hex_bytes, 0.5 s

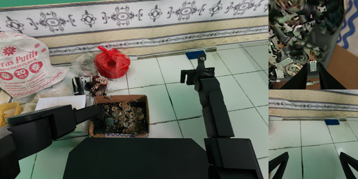R 305 483 392, 10 52 85, 99 -17 -1, 99. L -195 787 174, -5 99 -14, 1 -14 -99, 21. Base. Camera 835, 1 86 50, 100 -1 0

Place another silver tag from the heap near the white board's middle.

8008008008008008000228007FA8017FA7FC80CE54800800800
